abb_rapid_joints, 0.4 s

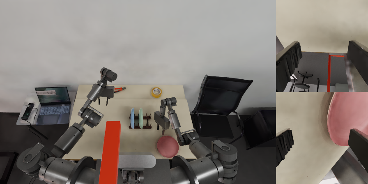R joints 136 -85 -94 -59 9 134 82, 379 -245 84, -47 0 -88, -77 -47 42, 66. L joints 9 100 -68 -29 -25 135 -39, 536 248 306, -38 12 -92, -6 -99 -11, 56. Camera -131 -3 1478, 56 -3 -83, -1 -100 2
T_ROB_R: MoveAbsJ [135.8,-84.7,-93.7,-59.1,9.1,133.8,82.3], vmax, fine, tool0;
T_ROB_R: g_MoveTo 66.0;
T_ROB_L: MoveAbsJ [9.5,100.1,-68.2,-29.3,-24.7,134.6,-39.2], vmax, fine, tool0;
T_ROB_L: g_MoveTo 55.8;

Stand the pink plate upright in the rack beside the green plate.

T_ROB_R: MoveAbsJ [135.6,-86.2,-98.6,-58.5,2.5,135.9,91.4], vmax, fine, tool0;
T_ROB_R: g_MoveTo 66.3;
T_ROB_L: g_MoveTo 55.2;
